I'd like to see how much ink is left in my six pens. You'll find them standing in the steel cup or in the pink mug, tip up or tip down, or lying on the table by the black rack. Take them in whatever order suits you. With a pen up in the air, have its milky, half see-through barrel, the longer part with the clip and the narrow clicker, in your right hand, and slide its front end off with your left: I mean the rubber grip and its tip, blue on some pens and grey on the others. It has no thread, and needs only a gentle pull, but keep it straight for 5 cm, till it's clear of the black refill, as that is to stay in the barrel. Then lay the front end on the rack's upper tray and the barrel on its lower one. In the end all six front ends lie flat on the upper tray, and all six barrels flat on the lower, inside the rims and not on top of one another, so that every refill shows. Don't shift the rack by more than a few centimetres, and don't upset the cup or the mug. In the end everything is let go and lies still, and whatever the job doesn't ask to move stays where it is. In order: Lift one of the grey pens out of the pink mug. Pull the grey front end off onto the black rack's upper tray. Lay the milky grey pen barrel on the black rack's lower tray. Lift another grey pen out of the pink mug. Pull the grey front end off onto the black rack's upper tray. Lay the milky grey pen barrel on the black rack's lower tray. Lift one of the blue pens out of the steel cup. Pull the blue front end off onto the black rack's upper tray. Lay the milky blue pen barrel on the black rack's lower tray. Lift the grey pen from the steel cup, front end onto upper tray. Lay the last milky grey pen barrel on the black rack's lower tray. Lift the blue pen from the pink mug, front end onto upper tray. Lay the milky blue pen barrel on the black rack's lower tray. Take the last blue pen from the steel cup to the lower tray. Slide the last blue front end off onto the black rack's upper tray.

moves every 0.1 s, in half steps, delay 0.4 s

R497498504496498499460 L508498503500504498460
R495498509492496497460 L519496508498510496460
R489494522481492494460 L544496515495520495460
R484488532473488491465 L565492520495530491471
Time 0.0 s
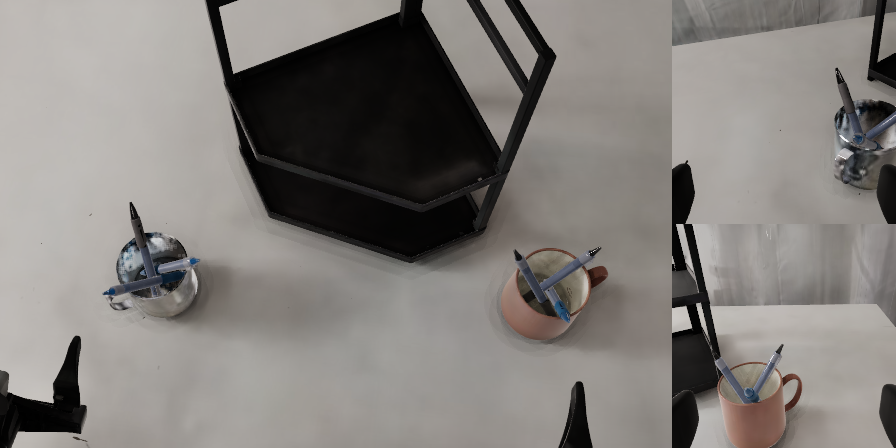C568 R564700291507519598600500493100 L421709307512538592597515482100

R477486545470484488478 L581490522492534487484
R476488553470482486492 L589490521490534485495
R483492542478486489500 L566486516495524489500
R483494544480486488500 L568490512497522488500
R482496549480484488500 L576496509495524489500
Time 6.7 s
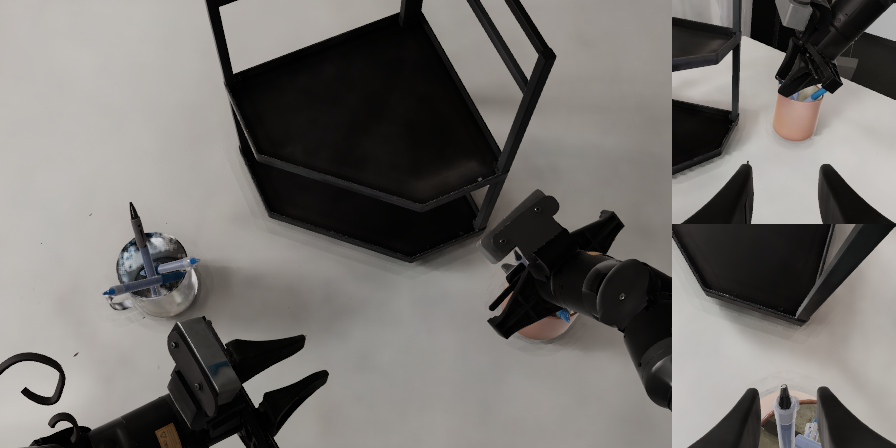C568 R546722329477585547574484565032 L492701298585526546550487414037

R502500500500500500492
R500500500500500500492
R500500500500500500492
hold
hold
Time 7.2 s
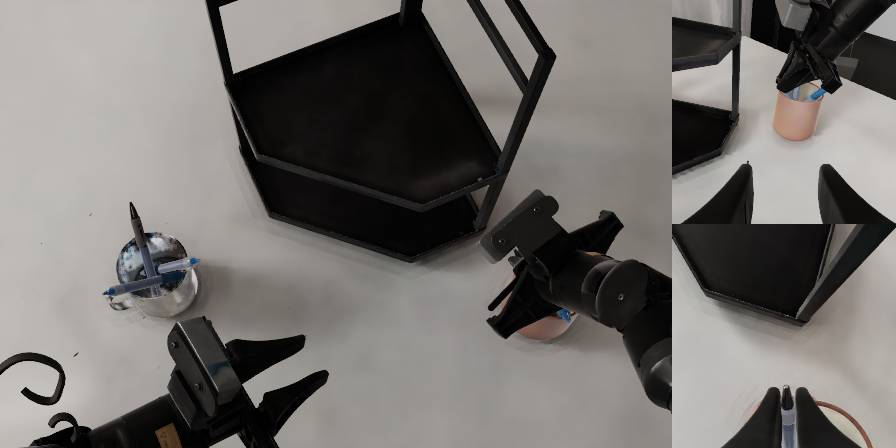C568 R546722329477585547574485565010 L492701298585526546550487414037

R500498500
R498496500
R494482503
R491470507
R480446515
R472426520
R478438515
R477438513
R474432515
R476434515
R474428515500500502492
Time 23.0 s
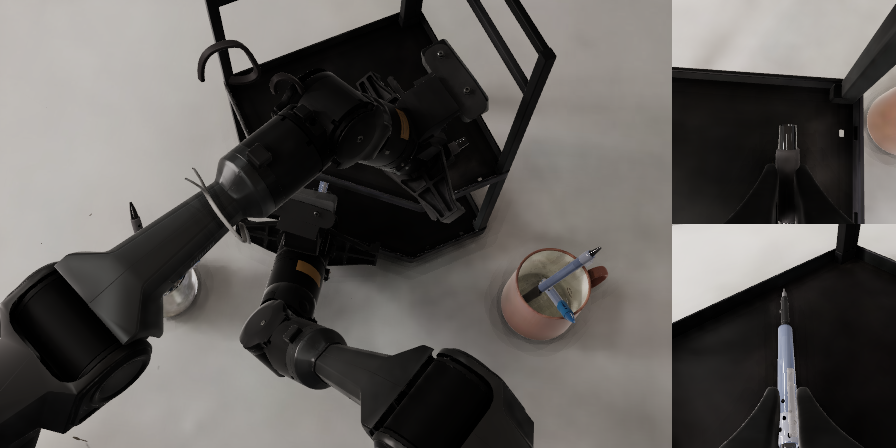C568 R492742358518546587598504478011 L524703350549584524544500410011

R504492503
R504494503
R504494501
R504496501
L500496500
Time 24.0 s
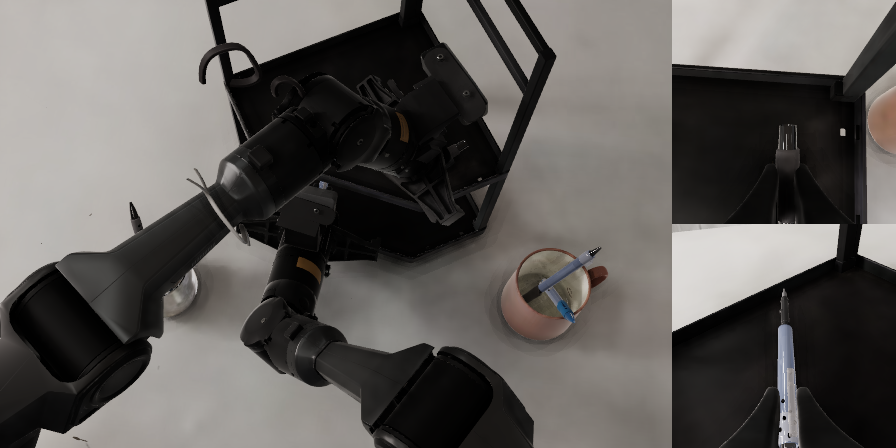C568 R492741359518544588598503478011 L524704350549584523544500410011

hold
hold
hold
R500500500500500500514 L500498500500500500514
R500500500500500500513 L500498500500500500513
R500500500500500500510 L500498500500500500510
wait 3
R500498496 L500494500
R497498494 L498492498
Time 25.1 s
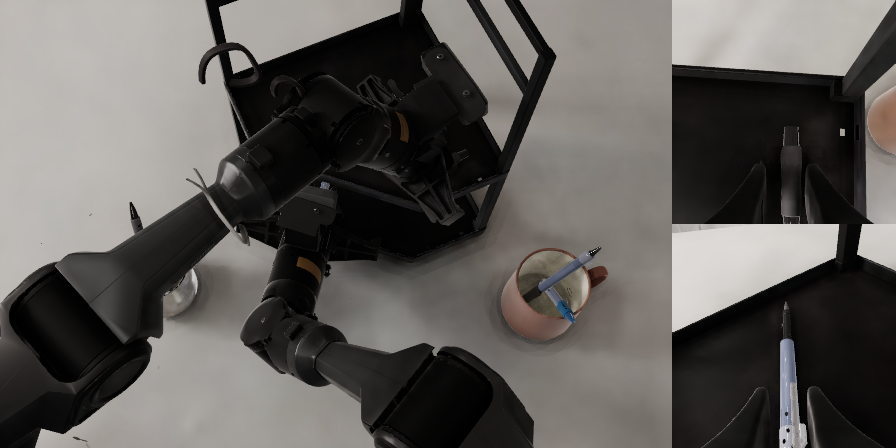C568 R492741359518544588598503478023 L524704350549584524544500410023

R495492478 L496478497
R491488463 L491466493
R490480437498498500500 L482456486498496502500
R488474419496498502500 L473452481498492502500
R492478436 L478468487499492504500
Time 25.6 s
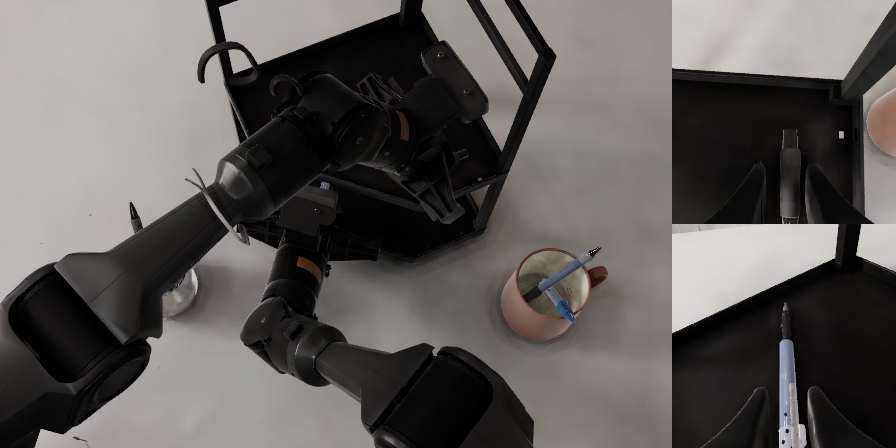C568 R492741359519544588597503478023 L524703350550583524544500410023

R515476442491500505500 L469472478503488506500
R535472439485500508500 L457474465505482507500
R540474445483500510500 L455476465505482507500
R544476450481496512500 L456470471508480503500
R553476453482496514500 L452470474512478501500
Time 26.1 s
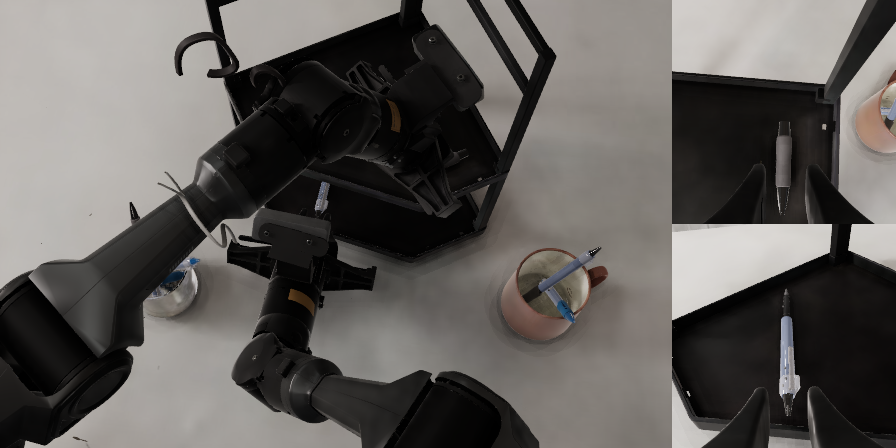C568 R490737349517544588598503479023 L522693348550583525545500411023

R561474454480496517500 L450468472514476500500
R544484468486498514500 L466480484510482501500
R547482470488496514500 L472482487512486497500
R555480469488496516500 L472482487515486494500
R566474466488496518500 L472478483519486492500
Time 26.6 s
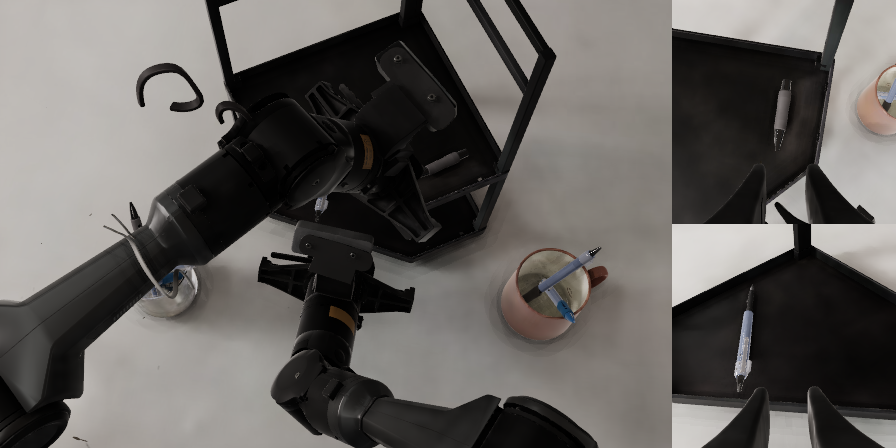C568 R499730339515552584598506479023 L513686340544583533555504417023

R545482476492496513500 L481482490515490492500
R545482476494496513500 L496496484513496490500
R553480475494496515500 L507508475511500489500
R567476472494496519500 L514514468510502487500
R545484476496496515500 L511510476507502491500
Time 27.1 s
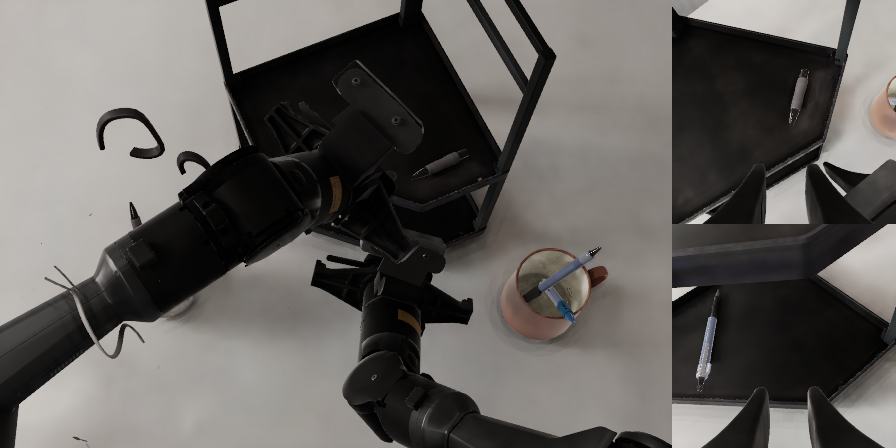C568 R513723333509559580596516478023 L506679335543577547564511424023

R545486476496494515500 L515520472503504494500
R553484475498494514500 L520534463498506496500
R567480472498496516500 L524546453496508497500
R544488478498496512500 L518536468496506499500
R544490478498496512500 L514538468496506500500
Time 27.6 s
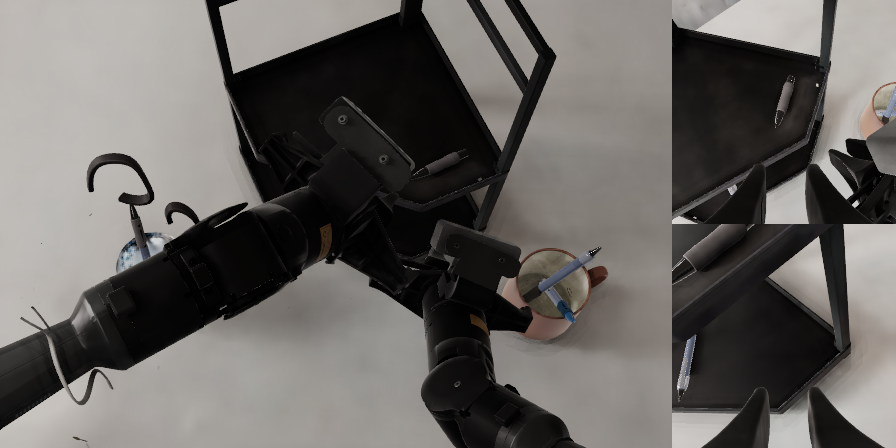C568 R526717330504561579594525477023 L507679330548571551565510425023

R553488475498494514500 L511542462492506501500
R557488475498494514500 L511546458492506501500
R560492477496494513500 L508548455490506503500
R562494478494492513500 L506550451488504503500
R538500483495492509500 L504536465490502503500
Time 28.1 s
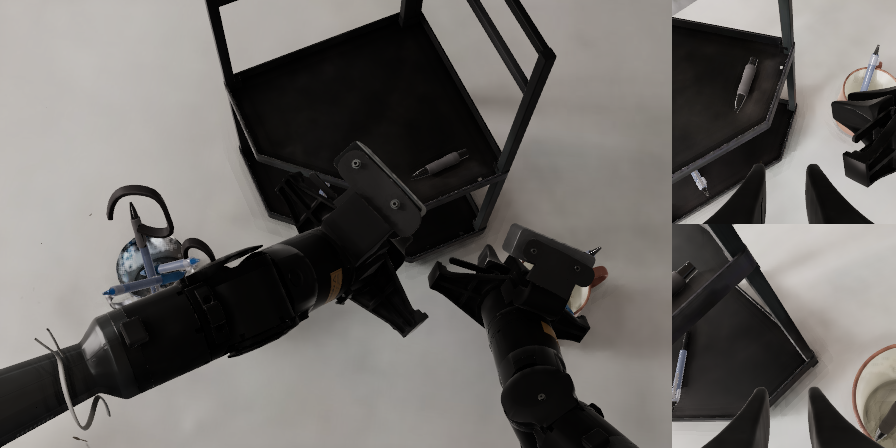C568 R539713327499561579591534475023 L510686322552572547562507422023

R531504486493490509500 L502534468492502503500
R531506490489490509500 L500534468492502503500
R521504491491492507500 L499532474492502503500
R516502496491492509500 L499530476492502503500
R516504498491494509500 L499526478492502503500
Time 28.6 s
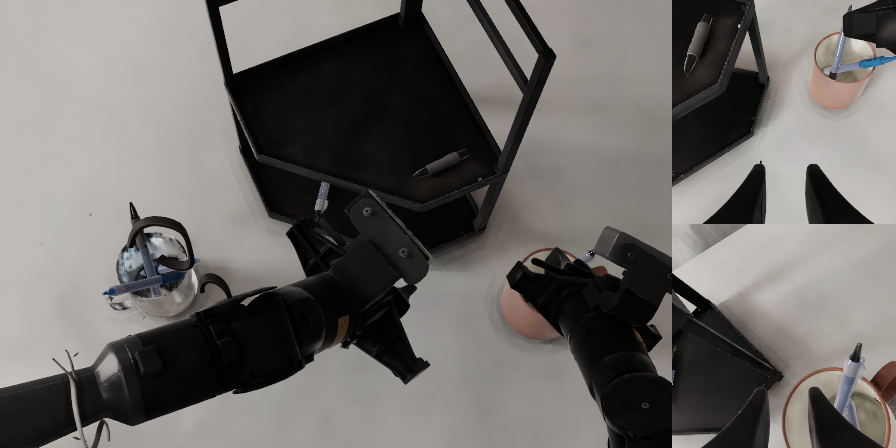C568 R554710325495561579587542473023 L511693313551576540559503419023

R514504500491494509500 L499524478494502503500
R508508499491494509500 L498524480
R506508499491494509500 L498524482496502502500
R506508499493494509500 L496522484
R500506500495494507500 L499516488496500502500
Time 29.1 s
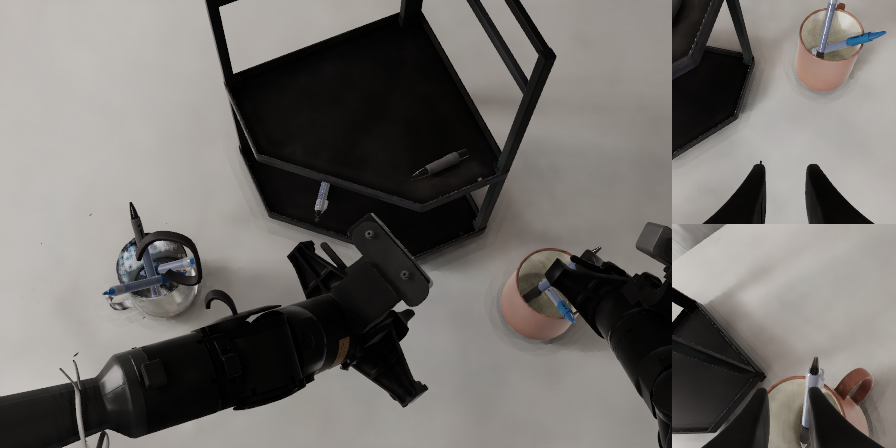C568 R561710324492565576585544471023 L511698308550579536557501418023

R498506498495494507500 L499516488
R500506500495494507500 L496518486496500502500
R502506500493494509500 L496520484
R500506500495492507500 L494520487496500502500
R494504499497492504500 L497516490
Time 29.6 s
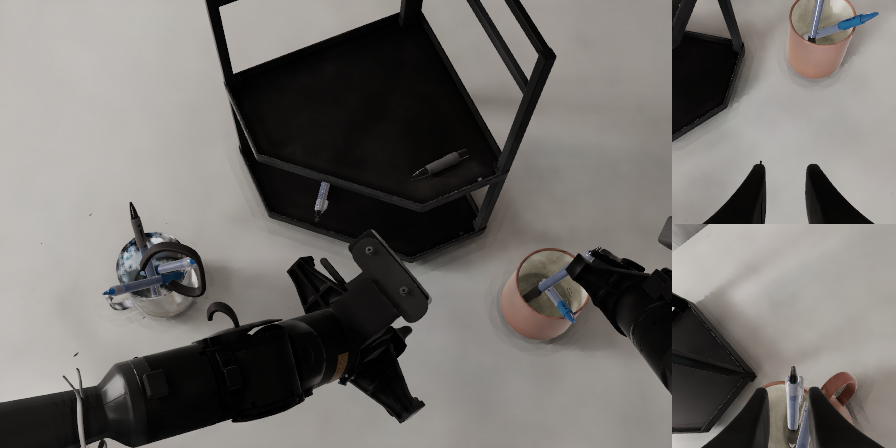C568 R565710325490567573583546470023 L510700305550580534557500417023

R488504498499494504500 L498512496
R486502498499494504500 L500510496
R488502498499494504500 L500510496
R488502498499494504500 L500508498
R490502499 L500508498
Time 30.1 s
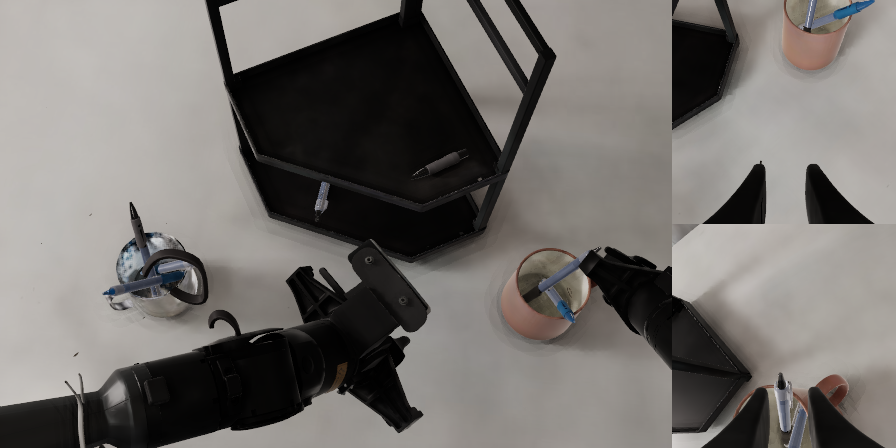C568 R567711325488569571582547469023 L510702304549581533556499417023

R494500501 L500504498
hold
hold
hold
hold
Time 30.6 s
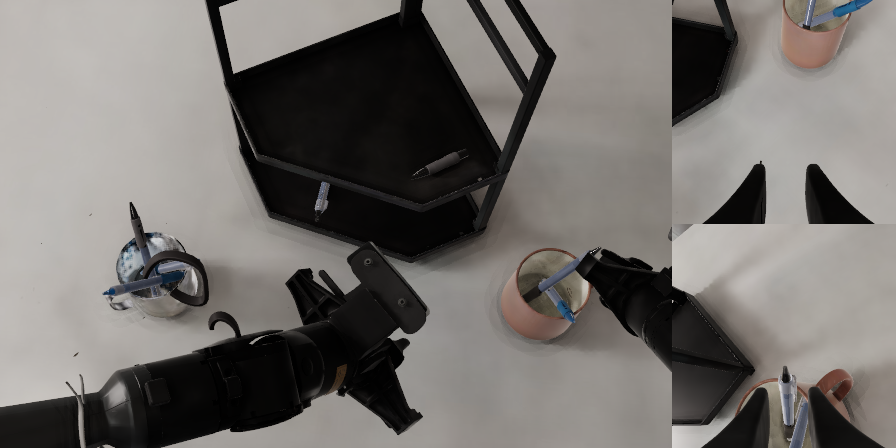C568 R566711324485569570583548470023 L510702303549581532557499418023

R497510506500500500509
R494520515500500498509
R493528521
R493530521
R496528517
R499520508
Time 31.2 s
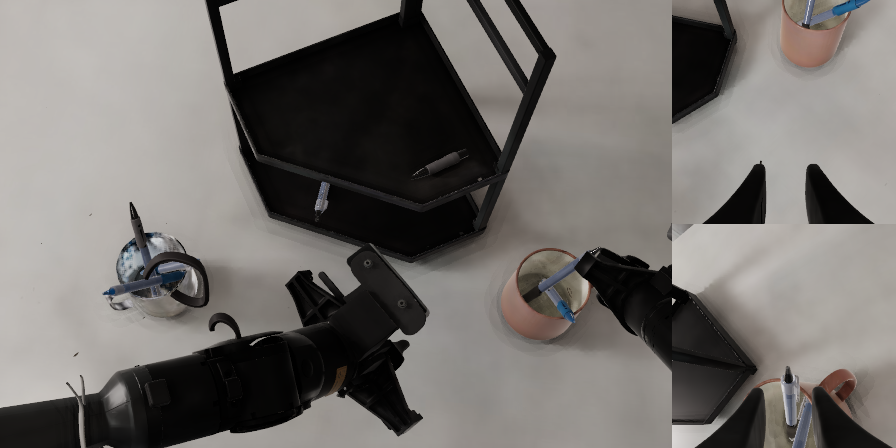C568 R565712325484569570582549471029 L510703303549581532557498418023

R501520506
R500522504
R499524504
R499522504
R498522502
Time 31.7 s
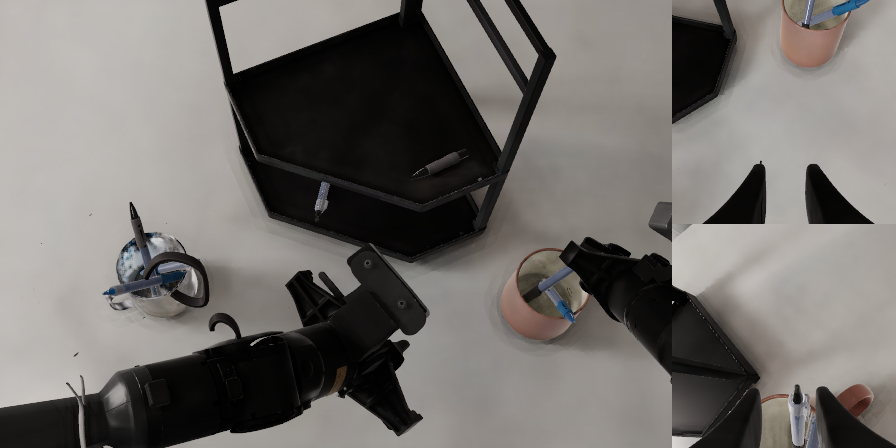C568 R563716330484568571582549472031 L510703303549581532557498418023

R498520500
R500516498
R501512494
R501512492
R501510492
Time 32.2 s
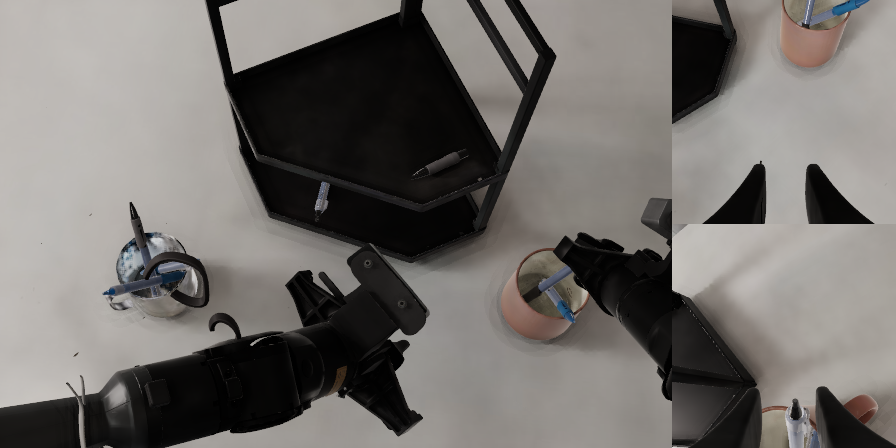C568 R563719332484568571583549471031 L510703303549581532557498418023

R501510492
R501508494
R501506496
hold
hold
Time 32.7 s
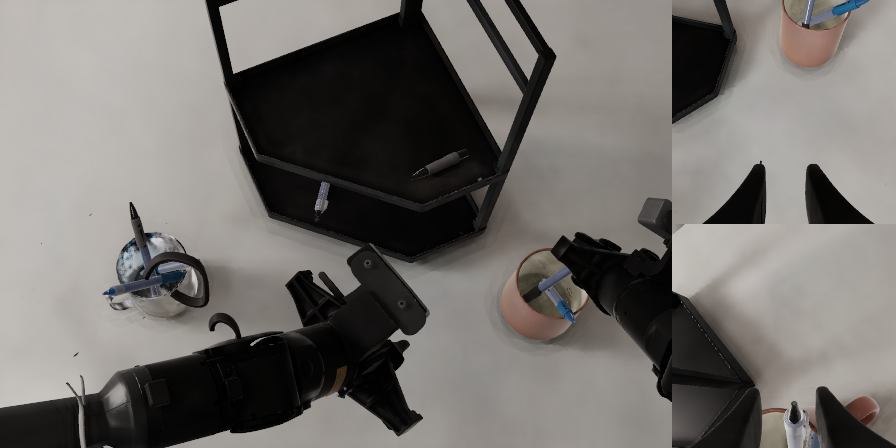C568 R563719332485569571583548471031 L510703303549581532557498418023

hold
hold
R500500500498500502469 L500502502500500500513
R500500500498500502469 L500500502500500500513
R498498500500500502484 L500500502500500500506
R496498502500500500491
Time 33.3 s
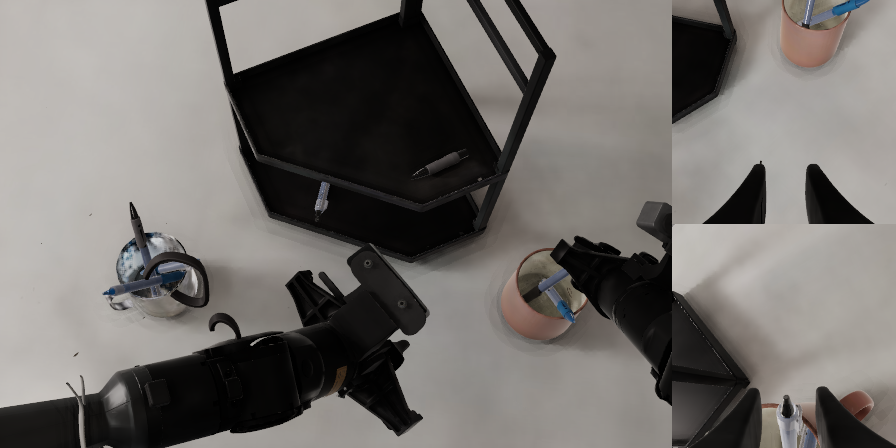C568 R563720331486569570583547470031 L510703303549581532557498418023

R498498502500500500491
R500498502500500500491
hold
hold
R500496502
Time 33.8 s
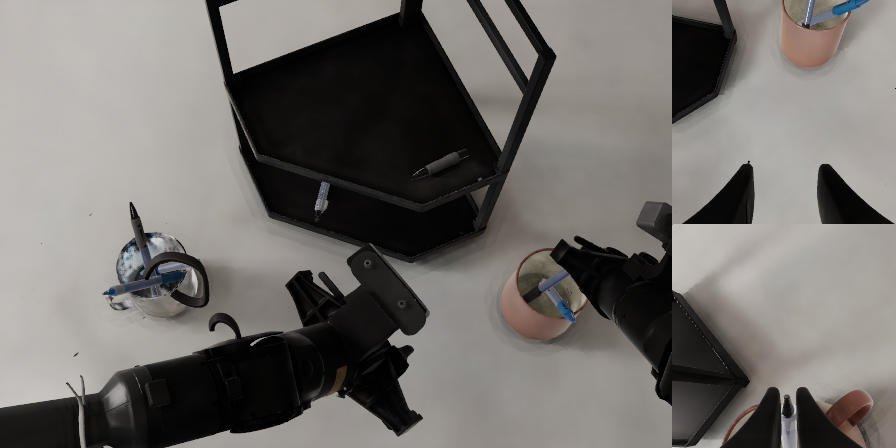C568 R563721331485570570583547470011 L510703303549581532557498418036

R500494502
R504484503
R507474505
R515456510
R524438513
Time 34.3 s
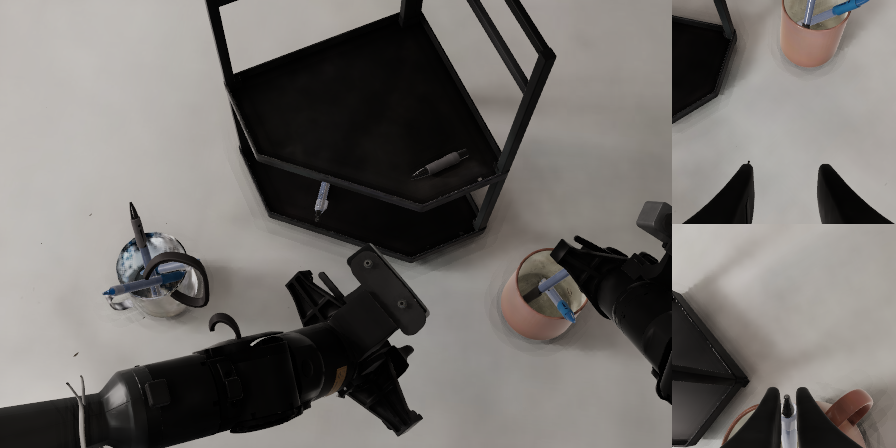C568 R563721331485570570583547470011 L510703303549581532557498418036

R532422516
R536416514
R527434509
R529436506
R531430508
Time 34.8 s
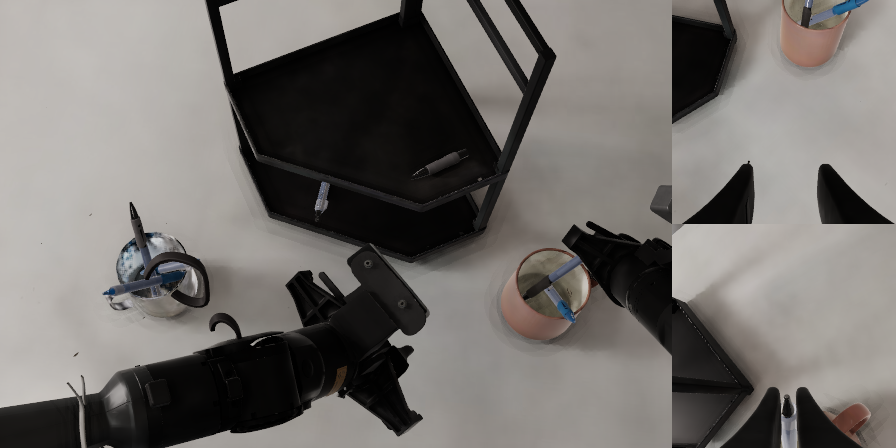C568 R566715333485570569583547470011 L510703303549581532557498418036

R529434508
R512442501500498504491
R495448493499496508491
R463470480498492514491
R438490471496490519491
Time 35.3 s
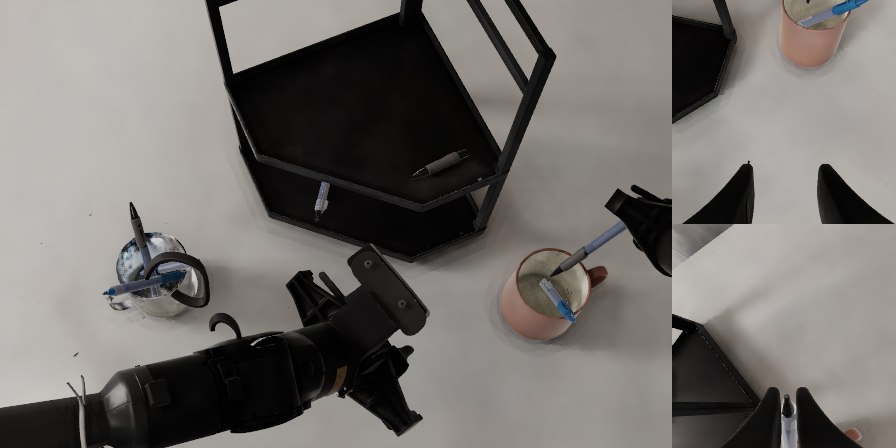C568 R572703336485570569583547470011 L510703303549581532557498418036

R432502470496488517491
R425514467494488519491 L500500498
R423520463493488521491 L500502498
R419524462493490523491
R442514473496494517491
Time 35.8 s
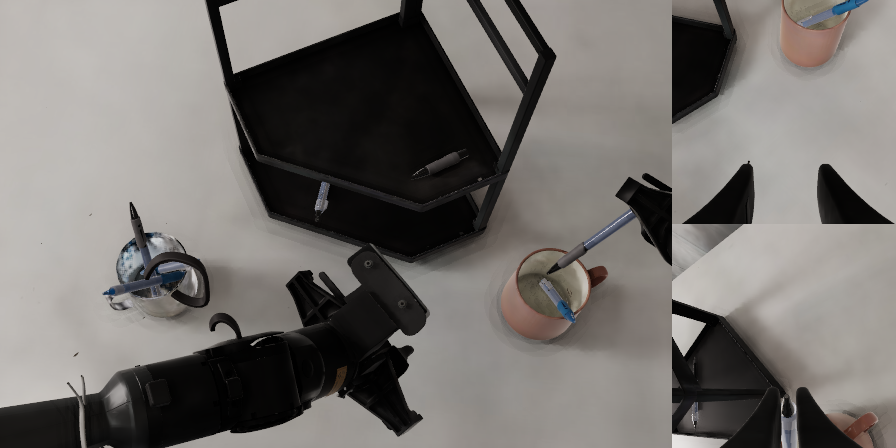C568 R568696334477571567580553472011 L510703303549581532556498418036

R442518471496494517491 L496508499504502498500
R438522469494494517491 L496512497506504497500
R433528466492492517491 L494512497505504495500
R433532462492492517491 L493508493507506493500
R435534462494496515491 L493508491509508491500
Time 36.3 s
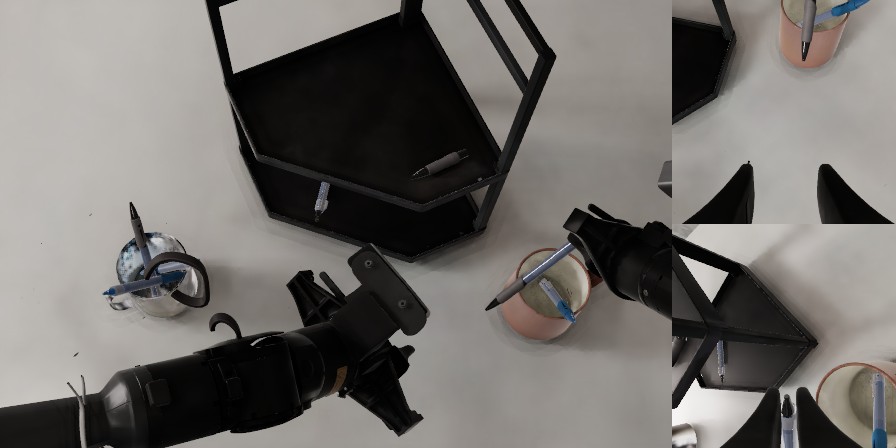C568 R555701328464571560575560474011 L510703303549581532556498417036

R452524474497498510491 L495506491507508491500
R455512477501498510491 L497508492505508493500
R451502478503498512491 L499510492505506493500
R464498484505500509491 L500506496505504493500
R468482488509500509491 L504508500503502496500
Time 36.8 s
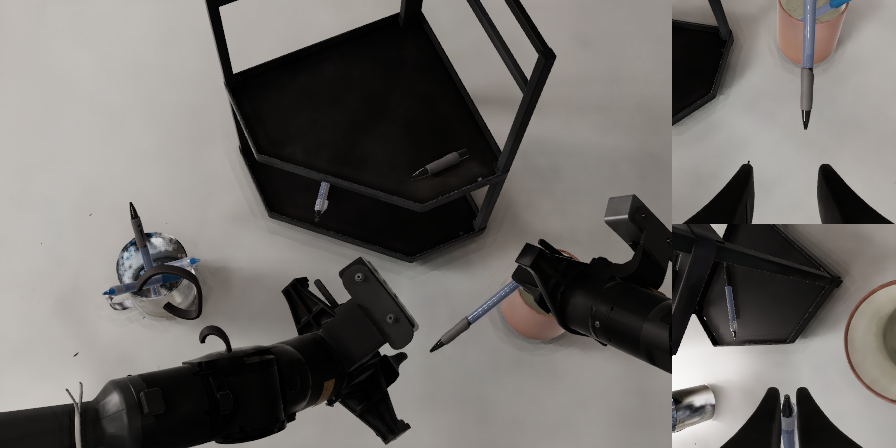C568 R541709320452571552569567472011 L508707302553578533553500415036

R472472489511500511491 L508510503
R475466491511500511491 L508514503
R481474492509498507491 L506514503
R485476494509498505491 L507516505
R485478492509498507491 L507516505
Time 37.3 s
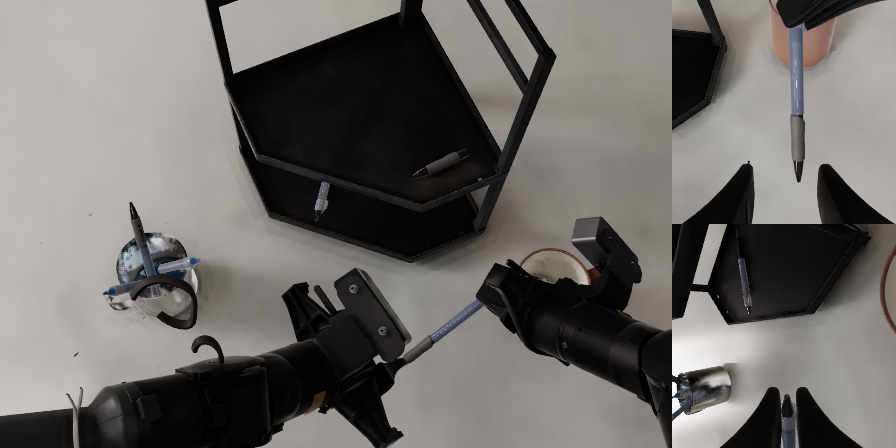C568 R533709316447567552564572473011 L509709302557575534550501413036

R485478492507498507491 L509514505
R487478492507498505491 L509510505
R489484493504498503491 L509510507
R491488493504498503491 L511508509
R493490495 L511508511
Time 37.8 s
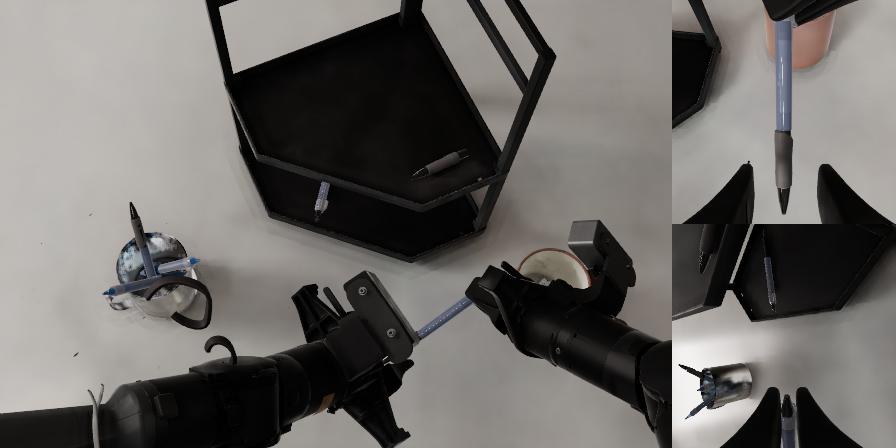C568 R530705316444562555561576476011 L511712302557575533549501413036

R495490495 L509502509
R495492495 L507496507
R495492495 L505494505
R495494495 L503494506
R498496496 L502494504
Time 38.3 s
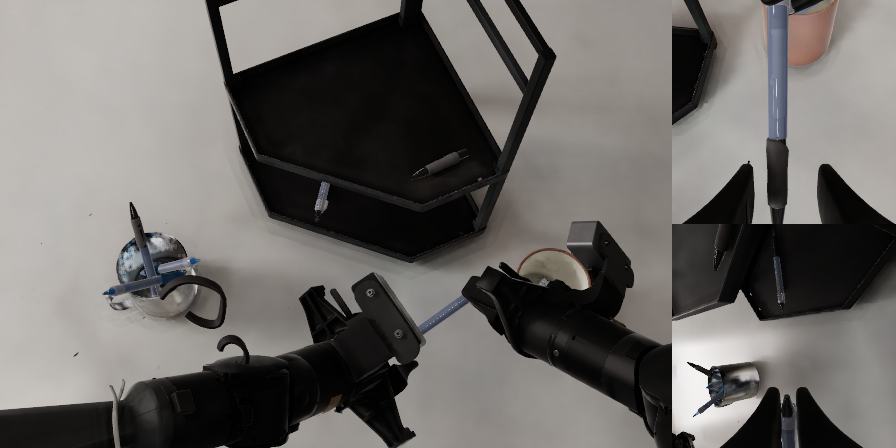C568 R529703316443561556560577478011 L512715303556576533549501413036

L502494504
L502494504
L502496504
hold
hold
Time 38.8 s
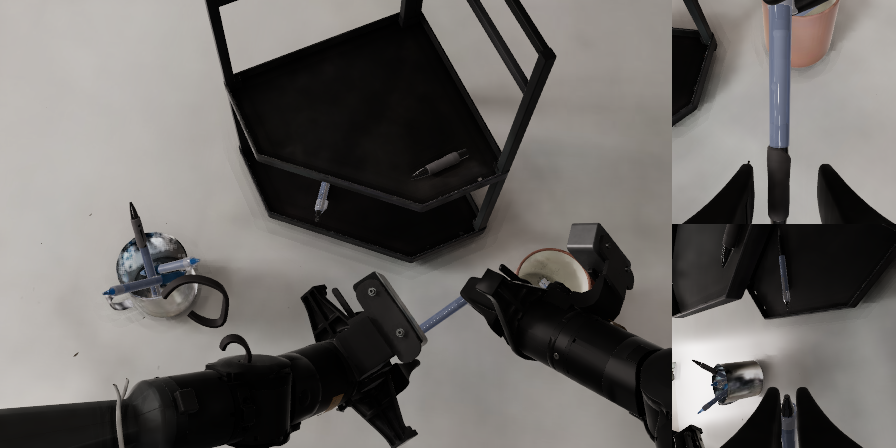C568 R528702315442559556559578479011 L513715303557575533549501413036

hold
hold
L498502500502502500465
L496504502502502500465
L496504502502500500480
L498504498500500500490
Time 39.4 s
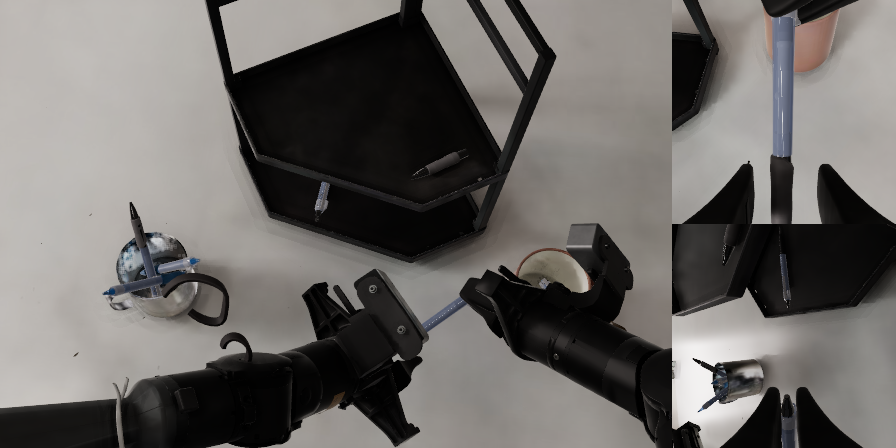C568 R528702315442559556559578479011 L513715304557575533549501413036

L498504496500500500490
L498504496500502500490
L498504496
L498504496
L498504496
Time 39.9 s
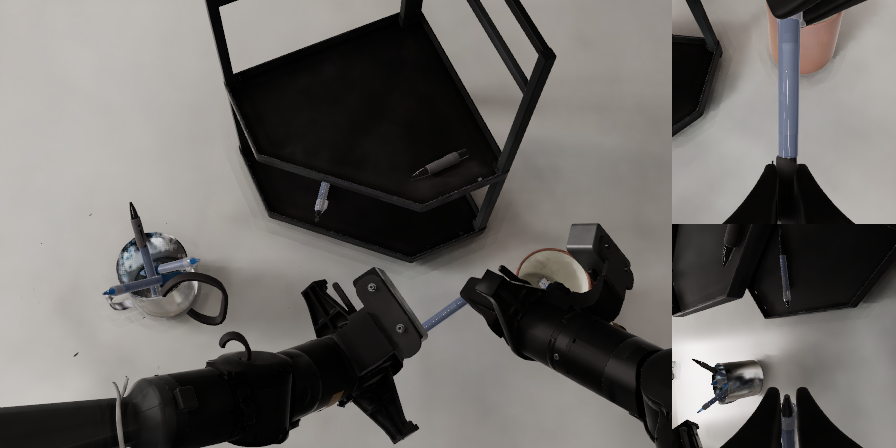C568 R528702315442559556559578479011 L513715305557574535549502413011

L498502496
L498502496
hold
hold
hold
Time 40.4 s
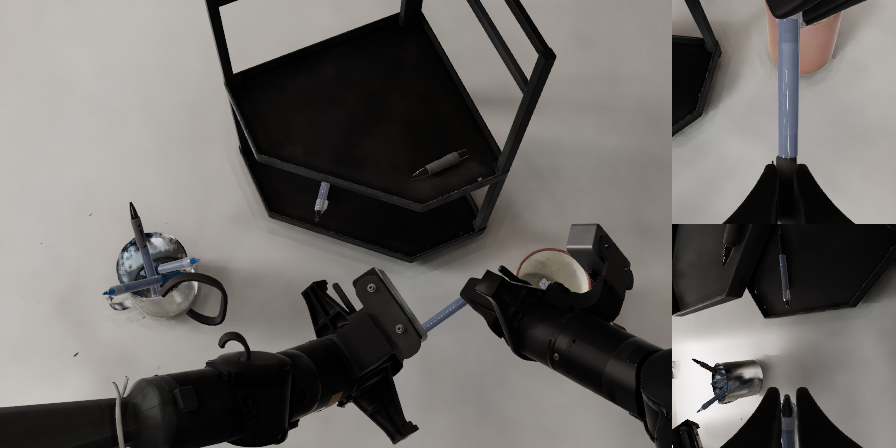C568 R528702315442559556559578479011 L513715305558574534549502413011

R498500500500500502527
R498500500500500502527
R500500502500500500519
L500498502
L502498502
L502496502
L500496502
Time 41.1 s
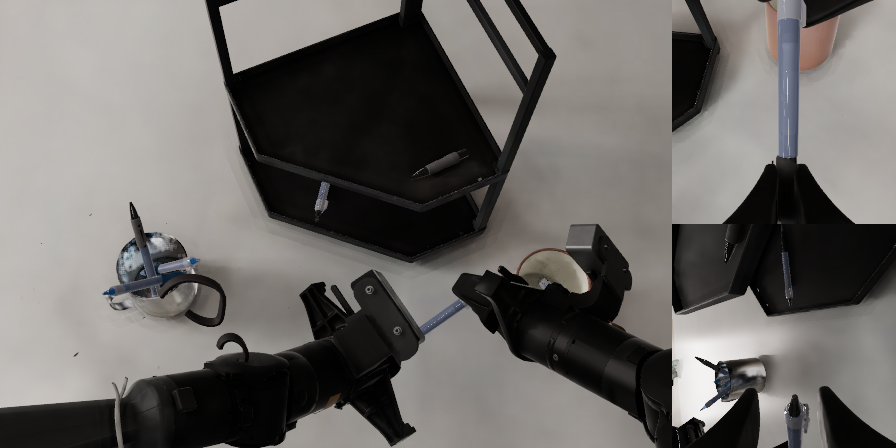C568 R527702315441559556558578479035 L513715304558574534549502413011

R508496497
R513490492
R522482479502498498500 L500498502
R525472471502496498500 L500500502
R516480466503484494500 L492508503504508501490
R504492465505474489500 L484516504508516503490
R492506467508464485500 L474526503515526504490
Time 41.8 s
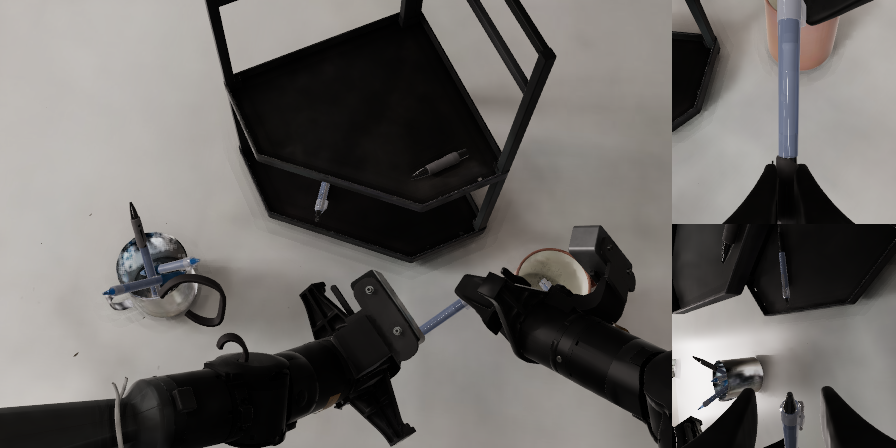C568 R529702314442559555559578479036 L513715304558574534549502413011

R482512472512458480500 L470532502521534504490
R479516474512456480500 L472530499524540501490
R477520477510456483500 L473528497526542499490
R475524475508454483500 L479522495530542496490
R473524475508452485500 L483518494531538492490
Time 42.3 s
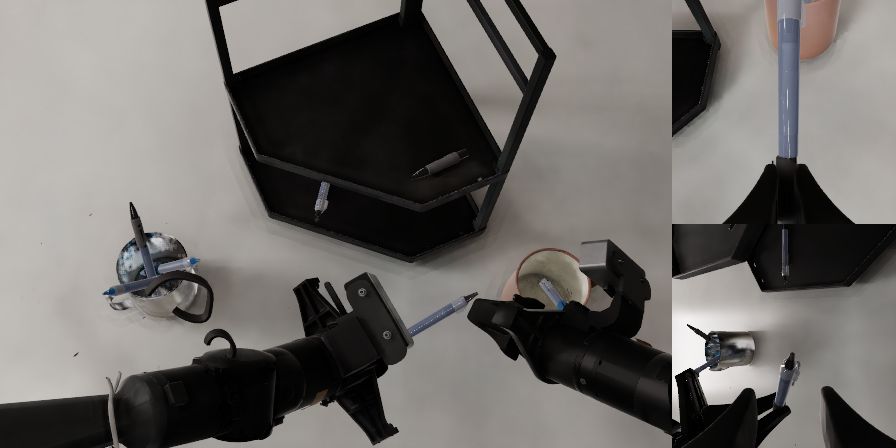C568 R531700308438561549565575488036 L510718305558575533543506410011

R473524475510452485500 L486512500533534490490
R473524477510452485500 L488508501533532490490
R475524477510454487500 L492510501533532492490
R475524475510454487500 L492514499533532492490
R475526477511456489500 L494516499533530494490
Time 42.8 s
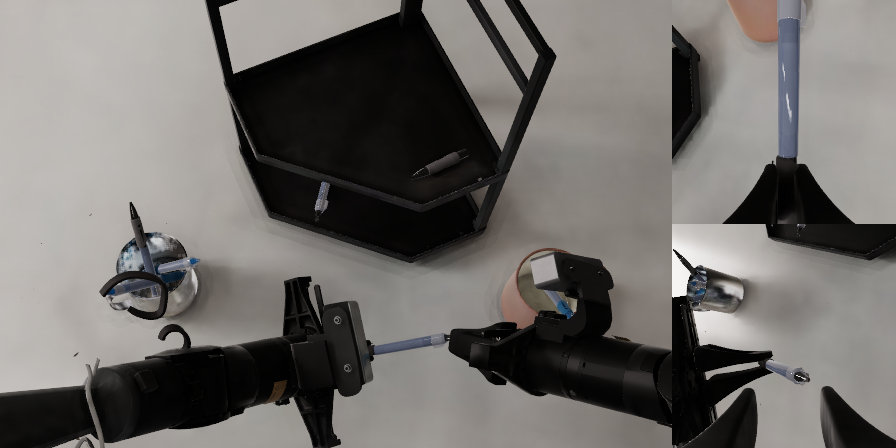C568 R526704302433566533573566517036 L503724305566570527513525404011

R473526479511460491500 L496514499533530494490
R472528487507472493500 L498512498530524494490
R473528495505482495500 L498510498522518495490
R482524504504492498500 L500508496514510496490
R487522508 L498506498506504497490
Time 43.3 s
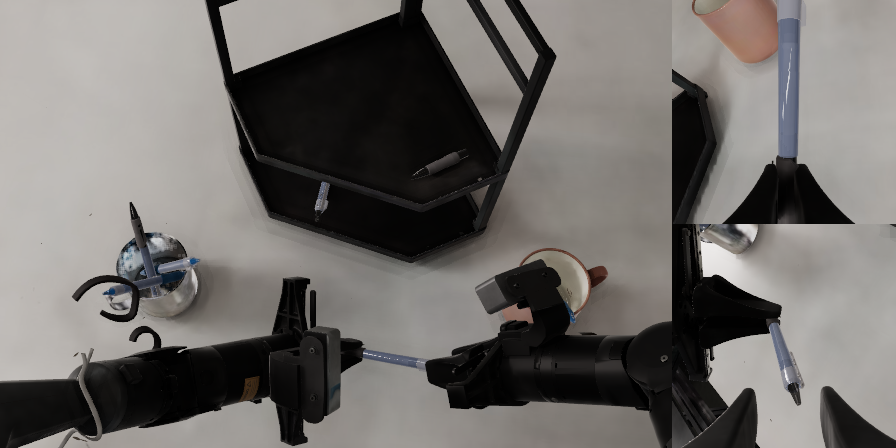C568 R521709297432571516569557545036 L501726307575560527493547412011

R487520506 L498506496
R486520504 L498506498
R490518503 L498506498
R490518503 L498506498
R490518503 L498504498
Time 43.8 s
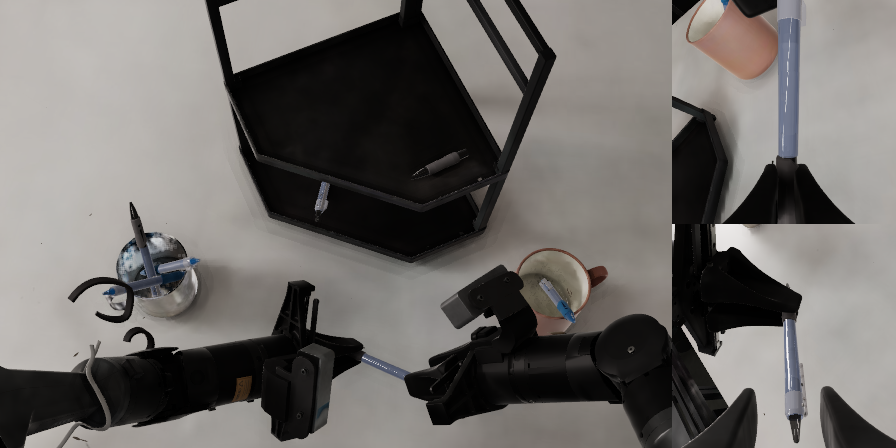C568 R517713296432572511565553555036 L501727307579555526485559421011

R490520503
R494516503
R496512502
R498510502
R500508502
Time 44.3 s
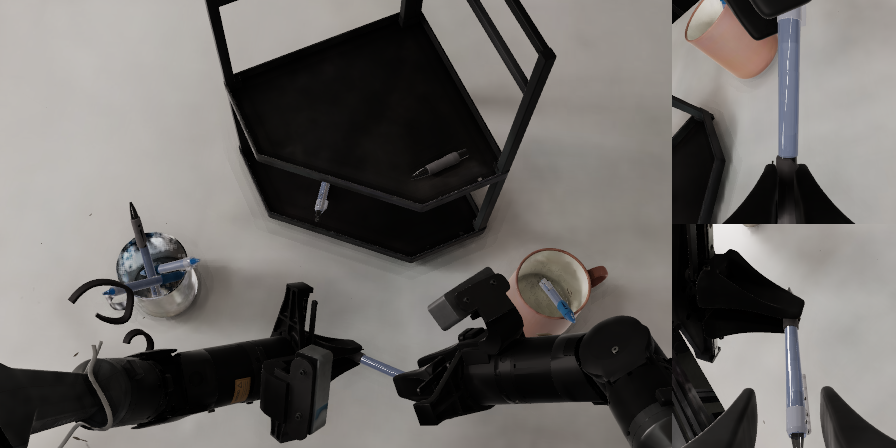C568 R514716296432572511565553555036 L501728307579555526486559420011

R502508502
R502508502
R500506500
hold
hold
hold
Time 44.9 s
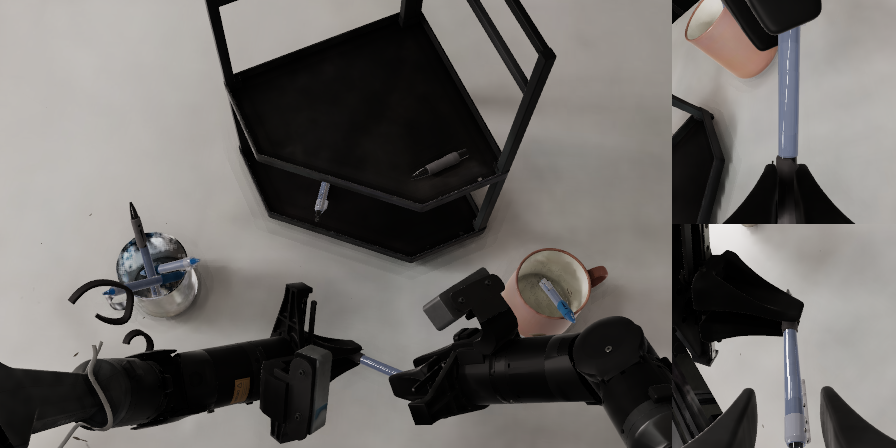C568 R514717296432572511565553555036 L501728307580555526486558420011

hold
R500502500500500500465
R502502500500498500465
R502502500500498500480
R500500498500498502492
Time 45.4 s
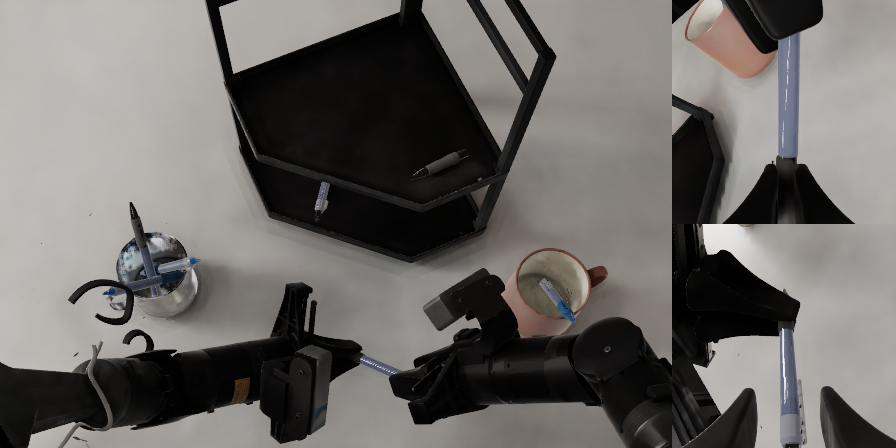C568 R514717296432572511565553554036 L501728307580555526486558420011

R500500498498500502492 L498500502
R500500498498500502492 L497502504
L487508512
L476514517
L457526525
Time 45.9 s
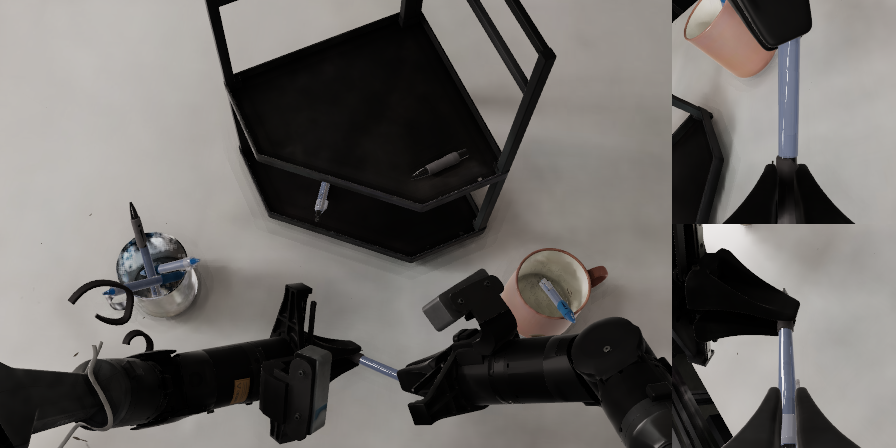C568 R514718296432572511565553554009 L501728307579555526486558420011

R501500496 L440538536
R501500494 L432546541499498506490
R499500494 L434542536
R500500498 L451532528505504509490
L466528520508504515490
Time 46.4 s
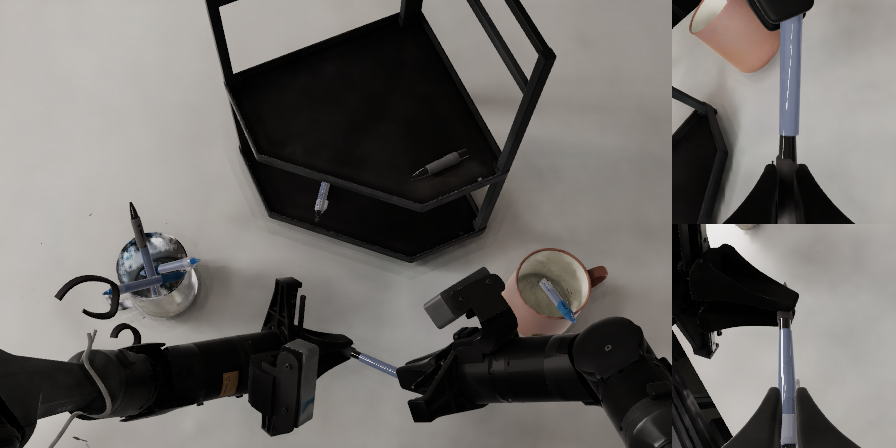C568 R514718297431571512565554553010 L497730310580553526487559420011

R504504516507508493492 L488512518511500527490
R507510527511514489492 L502502520513496537490
R516514544518526484492 L518474534514488535490
R521514556522534481492 L528450545516484530490
R523510560524536483492 L530434547513482521490
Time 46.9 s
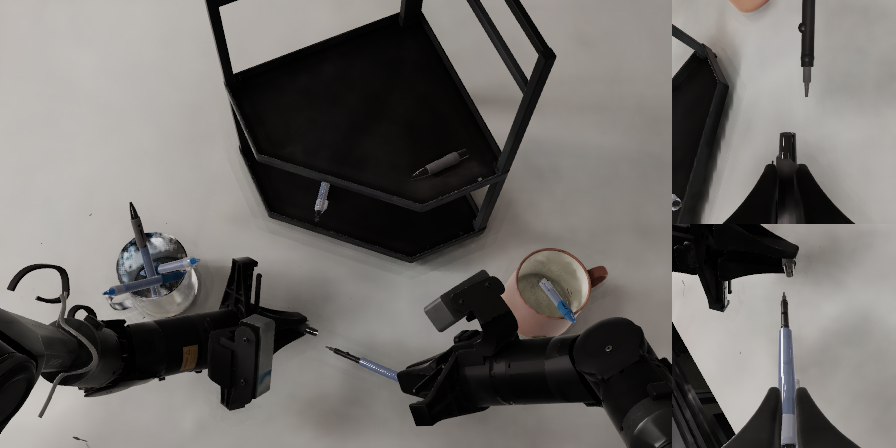C568 R514718296431572510564554554009 L486737317577558529485559421011

R521504558522536485492 L530426545508482515490
R519498552521532487492 L527428539505482509490
R518496548519530490492 L526426535503482506490
R518494546519530492492 L526422531500482502490
R518494546519532492492 L526416531500482500490
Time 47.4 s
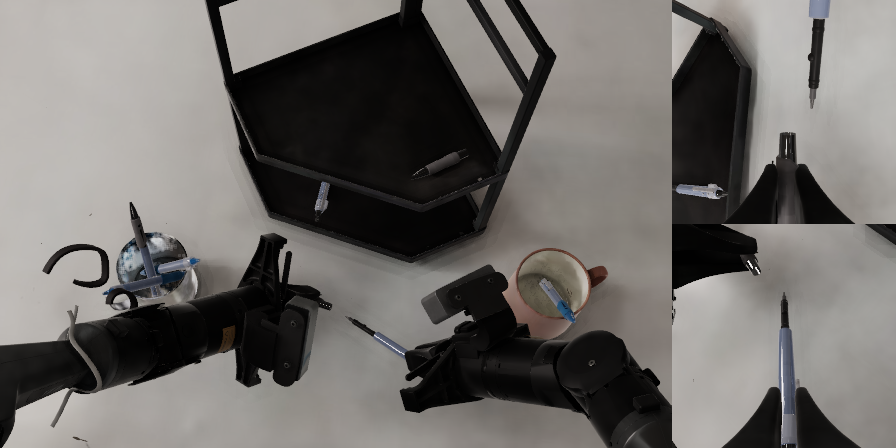C568 R517722303442577527577540549010 L490730324561569540478563425011

R515492536515524494492 L517438520500486498490
R512490535515524494492 L516436518498486496490
R511492537517526494492 L519428520496486497490
R511494541519530492492 L523412523495484495490
R512496533513524494492 L518432514498488496490
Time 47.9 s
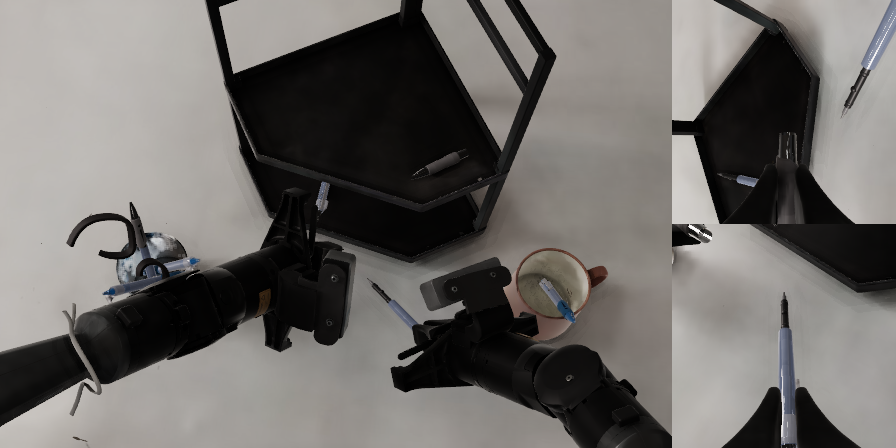C568 R519724310454577543587529540010 L496716331554569548485564425011

R510498531513524494492 L518434512495488495490
R504500532513526494492 L518426516491484493490
R500498536517530494492 L521412522491482491490
R504496530514524496492 L516438512491486493490
R494494533516524496492 L516444512485484492490
